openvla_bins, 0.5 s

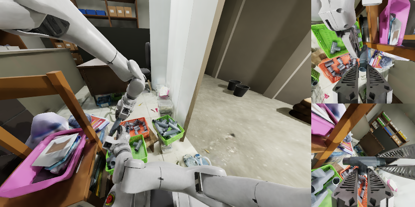R -254 184 641, -41 -25 88, 47 -88 -3, 35. L -251 105 631, -50 61 62, -87 -36 -35, 30. Base. Camera 759, 0 -84 -55

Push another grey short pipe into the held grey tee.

127 129 128 128 128 128 0 123 138 129 128 128 128 0 128 128 128
